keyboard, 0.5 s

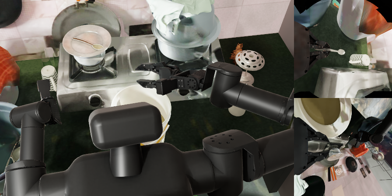R -24 917 870, -78 42 47, -10 -82 56, 40. L -434 1182 879, -36 78 51, 91 18 36, 10. Camera 1227, 0 77 63, 100 0 0

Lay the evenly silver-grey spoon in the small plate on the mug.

L> d9 r19 s7 x10
